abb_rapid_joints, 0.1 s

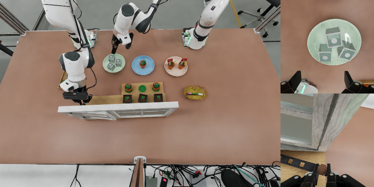R joints 68 25 -52 -131 -10 172 27, 624 -378 150, 51 -17 -84, 4 -97 23, 20. L joints 52 -54 -111 -100 -79 124 -111, 183 -192 174, -6 -41 -91, 99 -16 1, 86. Camera 823 26 935, -33 -2 -94, 0 100 -2
T_ROB_R: MoveAbsJ [67.7,24.8,-51.8,-131.0,-10.1,171.6,27.3], vmax, fine, tool0;
T_ROB_R: g_MoveTo 19.6;
T_ROB_L: MoveAbsJ [51.9,-53.9,-111.4,-99.8,-79.4,124.4,-111.0], vmax, fine, tool0;
T_ROB_L: g_MoveTo 86.3;

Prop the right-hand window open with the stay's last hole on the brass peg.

T_ROB_R: MoveAbsJ [75.6,30.6,-57.4,-128.1,-7.8,167.2,38.3], vmax, fine, tool0;
T_ROB_R: g_MoveTo 6.4;
